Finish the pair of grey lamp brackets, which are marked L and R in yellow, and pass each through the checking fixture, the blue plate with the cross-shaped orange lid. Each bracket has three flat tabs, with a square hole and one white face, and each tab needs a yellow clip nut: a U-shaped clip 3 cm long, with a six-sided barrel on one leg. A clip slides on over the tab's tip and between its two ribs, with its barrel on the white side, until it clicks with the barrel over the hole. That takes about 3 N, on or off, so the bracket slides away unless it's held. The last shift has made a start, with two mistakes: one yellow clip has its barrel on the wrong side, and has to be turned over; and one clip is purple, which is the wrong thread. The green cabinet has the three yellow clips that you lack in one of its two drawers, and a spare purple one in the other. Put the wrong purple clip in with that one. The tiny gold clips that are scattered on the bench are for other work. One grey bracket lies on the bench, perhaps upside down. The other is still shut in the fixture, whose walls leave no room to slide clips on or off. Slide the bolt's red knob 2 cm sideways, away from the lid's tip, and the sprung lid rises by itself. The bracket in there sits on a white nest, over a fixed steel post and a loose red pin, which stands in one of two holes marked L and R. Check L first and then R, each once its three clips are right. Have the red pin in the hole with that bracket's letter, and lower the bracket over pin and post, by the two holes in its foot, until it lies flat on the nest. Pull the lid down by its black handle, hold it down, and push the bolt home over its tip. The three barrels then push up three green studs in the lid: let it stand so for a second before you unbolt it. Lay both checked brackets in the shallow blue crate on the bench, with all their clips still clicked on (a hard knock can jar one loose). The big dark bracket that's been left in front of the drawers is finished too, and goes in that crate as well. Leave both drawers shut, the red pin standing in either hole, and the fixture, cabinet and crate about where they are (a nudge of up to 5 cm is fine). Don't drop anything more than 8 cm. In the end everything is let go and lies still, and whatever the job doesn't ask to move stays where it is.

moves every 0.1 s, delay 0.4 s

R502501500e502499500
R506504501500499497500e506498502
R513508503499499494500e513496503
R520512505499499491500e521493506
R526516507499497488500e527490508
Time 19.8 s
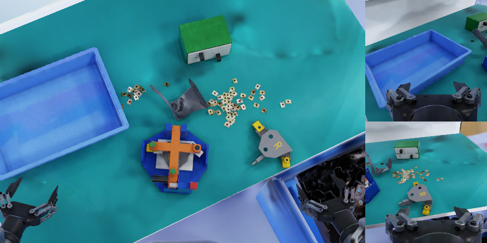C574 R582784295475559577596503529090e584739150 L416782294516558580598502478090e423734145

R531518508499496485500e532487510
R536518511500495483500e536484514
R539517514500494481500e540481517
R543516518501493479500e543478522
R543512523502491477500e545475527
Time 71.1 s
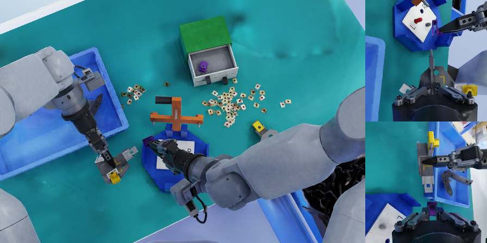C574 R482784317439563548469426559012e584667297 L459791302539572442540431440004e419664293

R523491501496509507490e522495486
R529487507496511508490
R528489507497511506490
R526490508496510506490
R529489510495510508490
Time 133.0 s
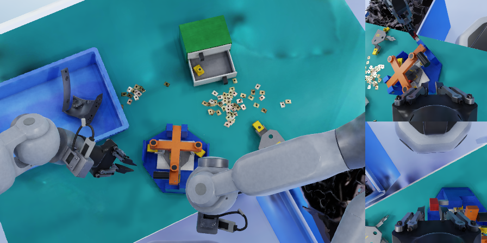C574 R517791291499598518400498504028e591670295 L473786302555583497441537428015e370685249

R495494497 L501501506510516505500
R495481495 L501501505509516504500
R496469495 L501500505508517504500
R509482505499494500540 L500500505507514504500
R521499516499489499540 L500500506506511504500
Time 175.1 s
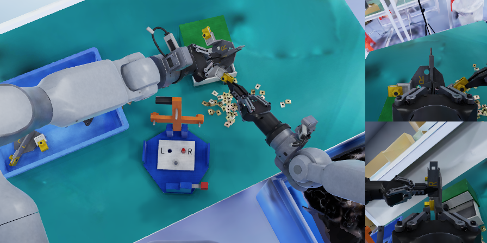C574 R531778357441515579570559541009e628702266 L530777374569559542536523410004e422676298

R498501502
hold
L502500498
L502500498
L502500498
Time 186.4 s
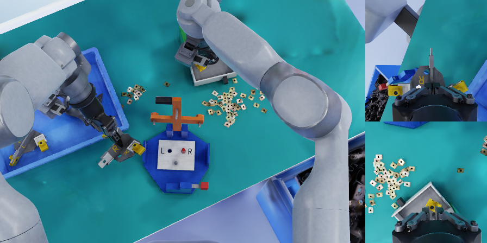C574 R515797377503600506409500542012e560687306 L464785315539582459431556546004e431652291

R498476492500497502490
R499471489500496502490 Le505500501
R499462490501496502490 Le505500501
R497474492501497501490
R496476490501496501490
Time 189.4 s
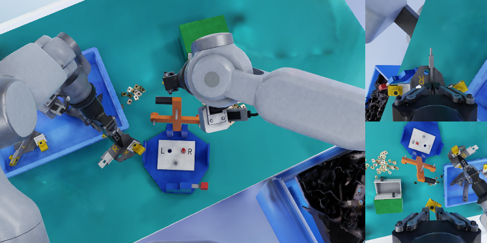C574 R496727335471590534408484465012e597644277 L464785315539582459431556546004e432651292

R485513478505490500490
R485515480506491501490
R480517481510488502490
R485520477506489500490e489500507
R486521479505491500490e485500509
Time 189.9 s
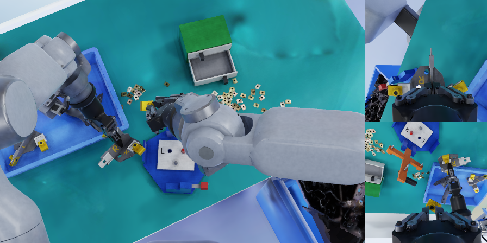C574 R484732323460581542421492440012e599646278 L464785315539582459431556546004e432651292

R482522481509490500490
R485524479507490500490
R486525480506490500490
R484527482508490500490
R485529480507491500490
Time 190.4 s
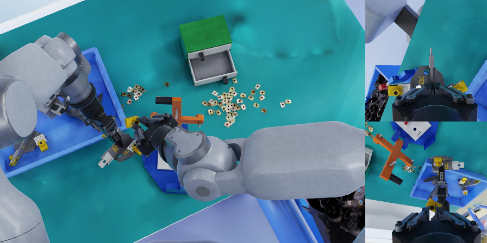C574 R475739316450573547432501427012e594648282 L464785315539582459431556546004e432651292

R485529481507491500490
R484530482508491500490
R485533481507491500490
R486534483506492500490e474536520
R486534486507493500490e479544520
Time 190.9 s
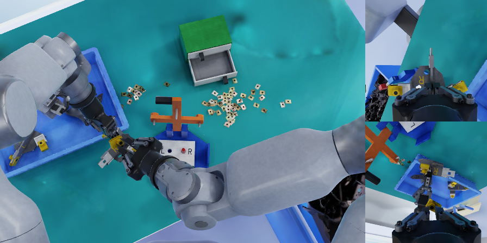C574 R466750308441565548445512417012e582654291 L464785315539582459431556546004e432651292

R486533487506493501490
R491524490503495500490
R494520494503497499490e500534508
R492517494504496501490e505541508
R493518493502497501490
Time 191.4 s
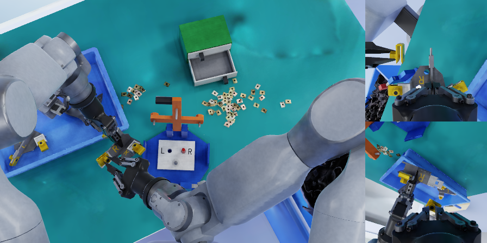C574 R457764301433556548458524413012e569668301 L464785315539582459431556546004e432651292

R496515497502498500490
R495511496502498500490e508529502
R497510497502498500490e515534501
R497508498
R497506498501499500490
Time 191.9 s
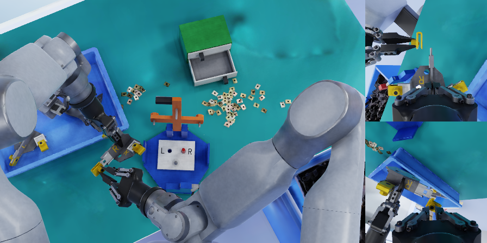C574 R453773298429553547464529412012e566683305 L464785315539582459431556546004e432651292

R497504498e507517499
R498506498501499500490e509520499
R498506498500499501490
R498504498
R500503499
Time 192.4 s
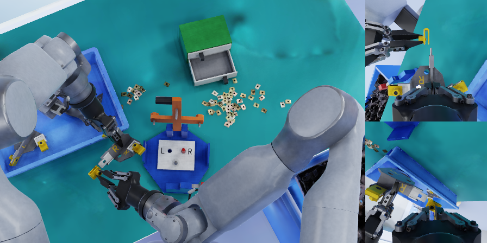C574 R451777297427551546466532412012e568693305 L464785315539582459431556546004e432651292

R500502499e503505499
R500501499e503505499
hold
hold
hold
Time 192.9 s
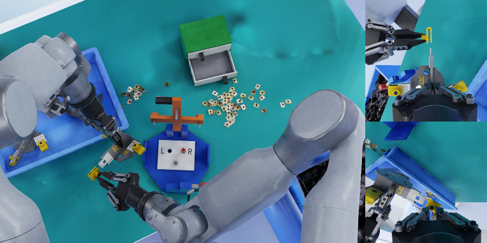C574 R450779297427550546467533412012e570698305 L464785315539582459431556546004e432651292

hold
R499500502501499499490
R499500505502498498490
R500499505
R500499502e502502500
R504501505e508504499
R506501508
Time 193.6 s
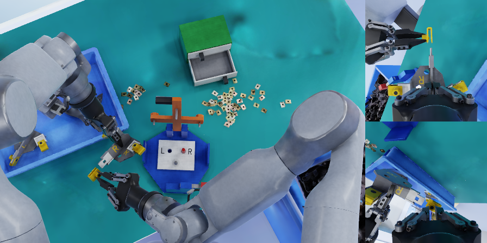C574 R450779297427551545468533411012e571699304 L464785315539582459431556546004e432651292

R508502511
R507502510
R507502509
R505501506
R504501505
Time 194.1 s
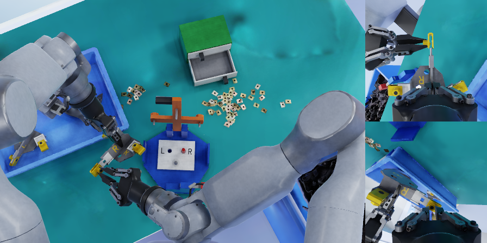C574 R451779300427551545469534411012e574698304 L464785315539582459431556546004e432651292

R503501505e506503499
R505501507e507502498
R504501507
R504501506
R503501504
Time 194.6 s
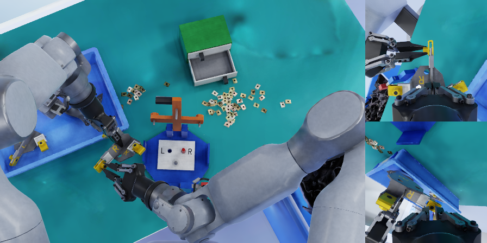C574 R454779302427551545470535411012e577696303 L465785315539582459432556546004e432651292

R502501502
R501501502
R501501502
hold
hold
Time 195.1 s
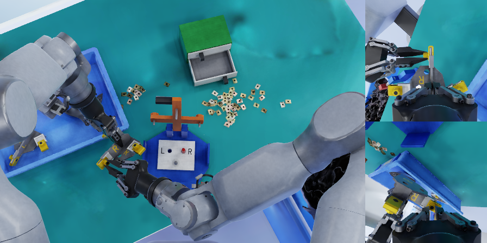C574 R455779304426551545469534411012e579696303 L464785315539582459432556546004e432651292

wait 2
R501500501501501500514
R501500501501501500510
R501500500500500500507
R499501498
hold
R499499498
R499499498
R499499498
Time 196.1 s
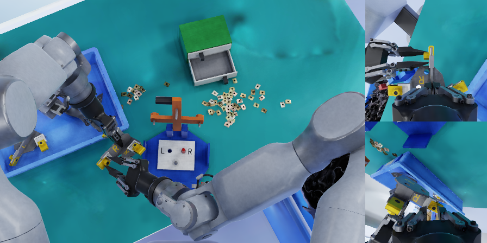C574 R455780305427551546469535412021e579696303 L465785315539582459432556546004e432651292

R505492486
R511484475
R510486476
R515491482495500506508 L509499501504495504497
R522492485492502511508 L518498502509491509497
R530496485489502513506 L525495498509490510497
R530496486488502515500 L526496496508490510497
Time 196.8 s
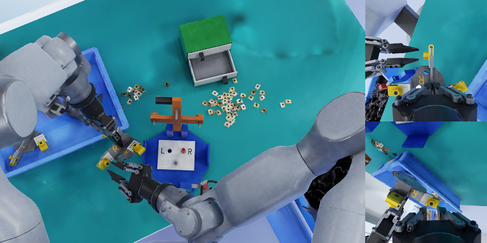C574 R458776300427550546469535412021e582695301 L465785315539582459432556546004e433650291

R533498490487503515500e545497476 L525499496507489510497e512478486
R533499489486502514500e541493474 L525499497507489510497e510483488
R534498492486502512500 L527500496506488509497
R535497494485502512500 L527502497505489510497
R534497494484502512500 L526504497504489512497e526494497
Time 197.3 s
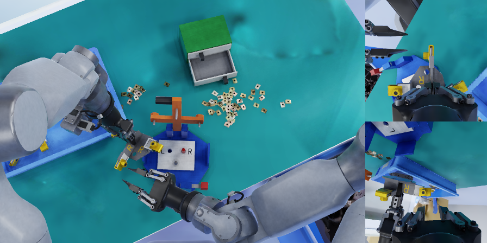C574 R471772294417537542459510409029e603696291 L474785317529594481414535538004e441639285

R535498496484503511500 L525505499504488512497e511500500
R535498497484502510500e543500446 L529506498504488510497
R535499498484502509500e541502439 L528508498503489510497
R535499501483503508500 L523515497501492508497e496522518
R533499500482502506500 L519520500501494505497e492528522
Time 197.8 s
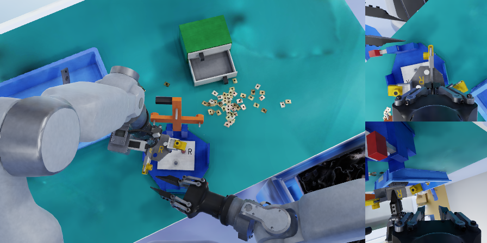C574 R488770289411527535458476413029e623693272 L486787316513599495402514517004e451635283

R533500501482502504500 L511527499500496501497
R532500502482502502500 L506531499
R529501504482502499500 L500521500e484525515
R527501506482503497500 L499508500e475520510
R523501506483504495500 L504500502
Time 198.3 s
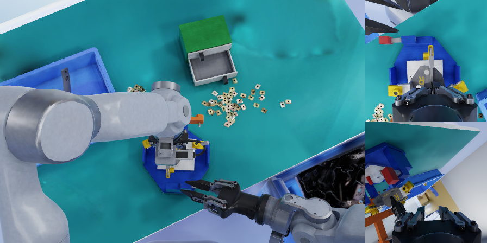C574 R504770287408525530461446425029e637691247 L495794315501600500400501504004e451642288

R520502507484504493500 L504499501
R516502508486504491500 Le480513504
R513501509488505489500 Le473518505
R509502508489506488500 L503501499
R506502508490506487500 L503500500
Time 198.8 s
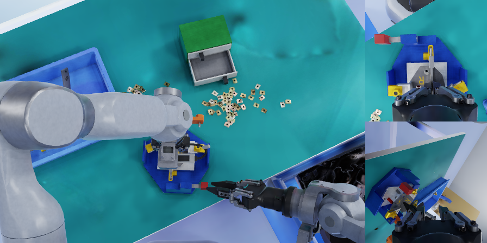C574 R519773288411539523454426451029e642691224 L495800315501600499400501504004e446651294

R504504507490505486500 Le482515503
R503504507491505486500 Le478519504
R501505507493506485500 L504501499
R500505507494506484500 L504500500
R497505505496505485500 Le488512502
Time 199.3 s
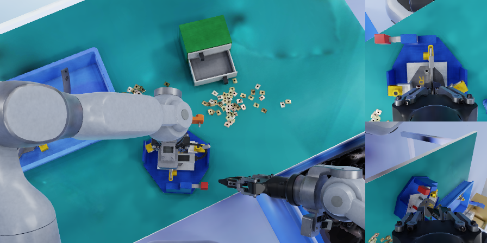C574 R526777292425563521434429476029e642691223 L495800315500600500400500504004e439656295

R496504506498504487500 Le485514502
R495503503498503489500
R496501501499501494500
R496501500499501496500
R497503501498503494500e487494522 Le489511501
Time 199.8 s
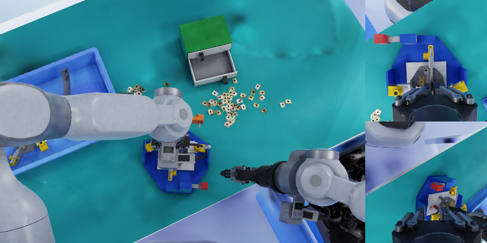C574 R528781297447583519415447495029e638679243 L495800315500600500400500504004e432661296

R496503502499502492500 Le488513501
R496503503499502493500
R496503502499502494500
R497501501500501497500
R497500499 Le496505500
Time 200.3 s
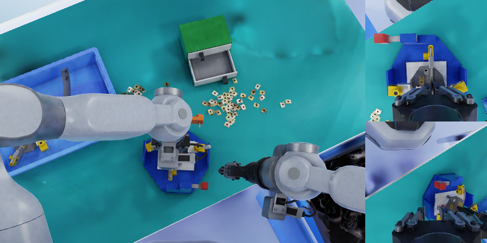C574 R527782298460590519409459501029e631673257 L495800315500600500400500504004e429665297

R499500498 Le496505500
R499500498
R499500498
R499500498
R498500498
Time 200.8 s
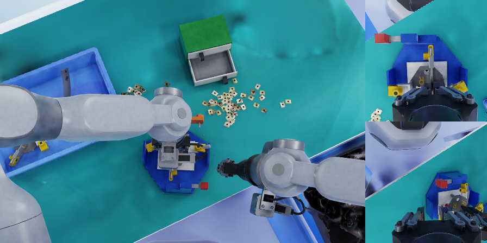C574 R527783300467592519406465504029e626670264 L495800315501600500400501503004e427667297

R499500498
hold
hold
L499503499
L499506499499500501497
L499508498
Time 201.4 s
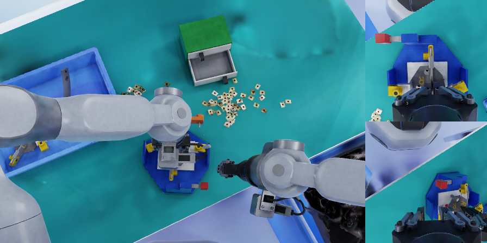C574 R526783299467592519406465504029e626670264 L496800315501600500400501503004e426668297

L499509499e497513502
L499510499e494514502
L501509498
L501505499
L501504500
L500505500
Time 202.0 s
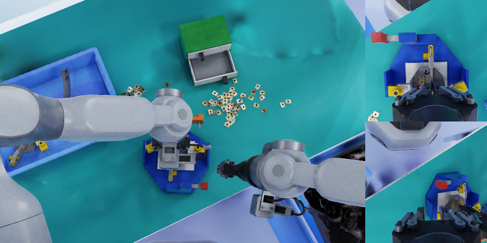C574 R526783299467592519406465504029e626670264 L495803315500600499400500504004e427671298

L500506499e495510501
L499507499e494512501
L501507499
L500505500
L500502500
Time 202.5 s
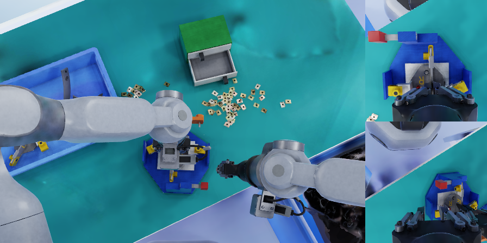C574 R526783299466592519406465504029e626670264 L495806315500600499400500503004e426674299

hold
hold
hold
L500501499500500500514
L500501499500500500513
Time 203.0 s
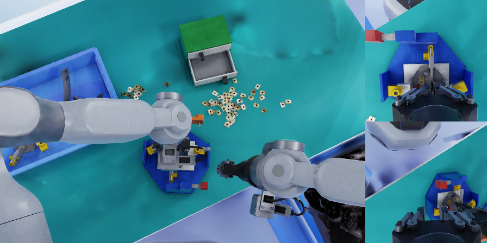C574 R526783299466592519406465504029e626670264 L495808315500600499400500503004e425677299

L500500499500500500510
hold
hold
hold
hold
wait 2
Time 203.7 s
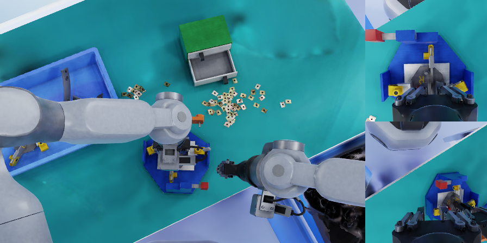C574 R526783299466592519406465504029e625669265 L495808315500600499400500503015e425677299

R493500494500500494500 L500486500
R487500489500500488500 L499471501
R486499488499498490500 L501472503
R488500489499498491500 L502472504499498496525
R488501490500499490500 L501468502497496494525
R486500490500499490500 L501465508499495495517
R487500490500499490500 L502465507498494494500
R487500490500499490500 L502464506496492492500
R487500490500499490500 L500464510497491492500
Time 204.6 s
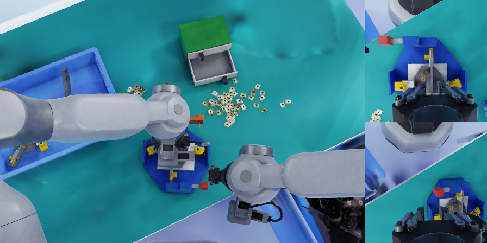C574 R522783295483597518402482505029e610664279 L495797315503600497400503501029e421671296

R491500495500500495500 L501463511497490492500
R495501499 L500462510495489491500
L499471511497491493500
L498472512496490494500
L499467509494487492500
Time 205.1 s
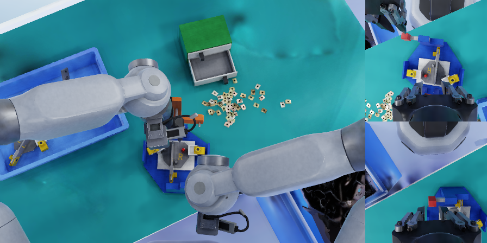C574 R516783290500599517400499503029e589661292 L496780317516598491402514487039e410665289

L499476511498491494500
L498479510497491495500
L499475508493488494500
L495471515493484493500
L495473515493484493500
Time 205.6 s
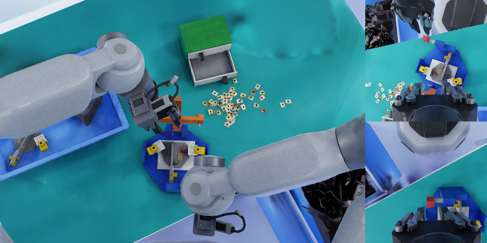C574 R515783290500599517400499504029e588661293 L495765321530594486409524466039e402663283

L495477513492484493500
L495480513492484494500
L494484513492485494500
L494486512492485494500
L493491512491484495500
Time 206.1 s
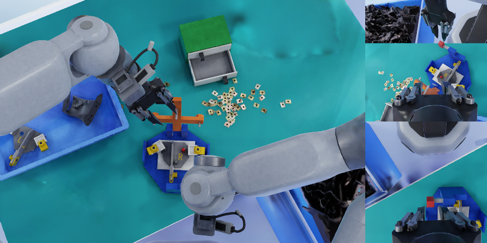C574 R515783290500599517400499504029e588661293 L494752325545587483425527440039e396663278

L493494511491484496500
L492499511491484496500
L491502510491484496500
L490507510491484496500
L490508510491484496500
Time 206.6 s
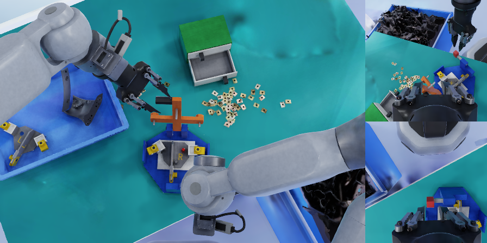C574 R515783289500599517400499504029e588661293 L492746330558580484447521418039e391666275

L489514510491484497500
L489517509492485497500
L492513505495490498500
L494511503497493499500
L497509503497494499500
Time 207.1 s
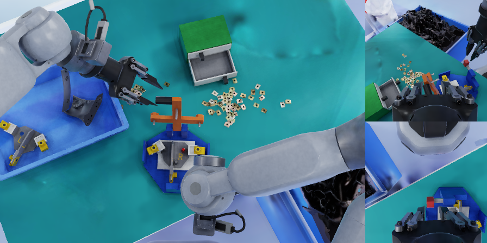C574 R515783289500599517400499504029e588661293 L489748335566574488472510405039e388669272

L496511502497494499500
L496509502498495499500
L497507500498497500500e499499499
L498506500498497500500e500498500
L498505502499497500500
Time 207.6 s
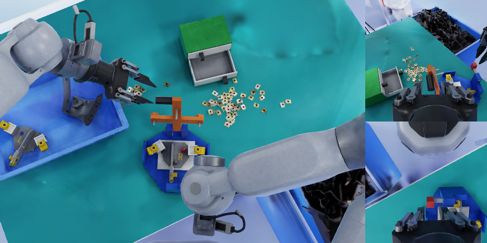C574 R515783289500599517400499504029e588661293 L486753338569572494488503401039e385673271

L498505502499497499500
L497504501499497499500
L498504500
hold
hold
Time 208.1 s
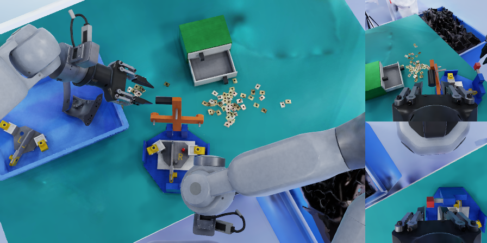C574 R515783289500599517400499504029e588661293 L485757339570571497495501400039e384673270

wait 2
R501508502500499499500 L505507498
R503517504 L511513497
R503519504 L513515495
R502516503 L512512497500501499500
R500509502 L511510499
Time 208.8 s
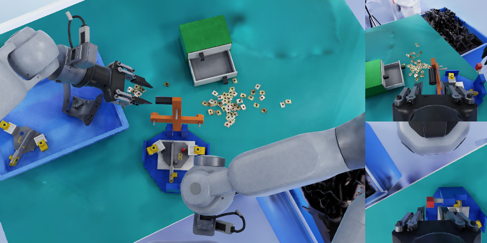C574 R515784290500599517400500504029e587661293 L484758339571571498497500400039e384674270

R500503501 L510510499
R500500501500499500479 L506505499
R500500500500499500479 L503501499
R500500500500500500485
R500499501500500500491
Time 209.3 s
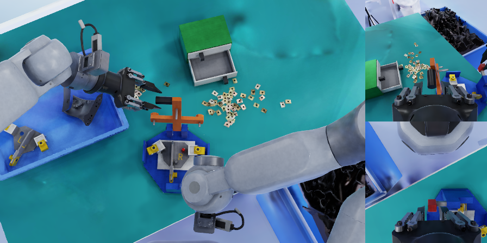C574 R516791291501599517400500503029e585665295 L490764338571570498496500400039e386676273

R500499501501500500490
R500500501501500500490
L501499500500501500470
L500499500500501500470
L500499501500500500479
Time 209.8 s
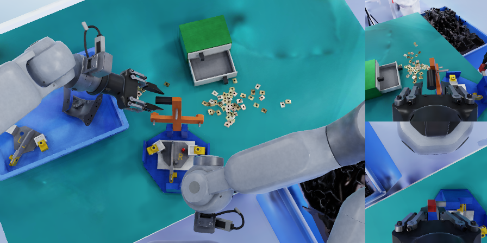C574 R516791291501599517400500503018e585665295 L491765338571570497496500400039e386677274

L499500501500500500491
L499500501500500500491
L499500501500500500491
L499498486
L499497471
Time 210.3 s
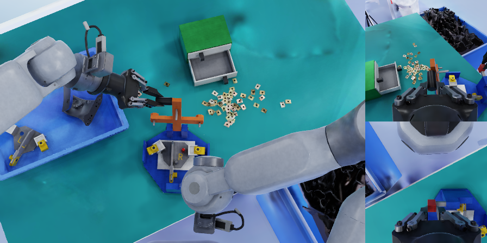C574 R516791291501599517400500503018e585665296 L491765338571570497495500400019e386676273

L499497472
L499501471
L499504467
L499504471
L499508471
L499512468
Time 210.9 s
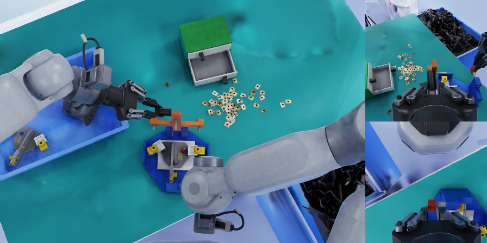C574 R516791291501599517400500502018e585665296 L491765329571570497496501400019e382677267

L499511473
L499515474
L499519471
L499518473
L499522476
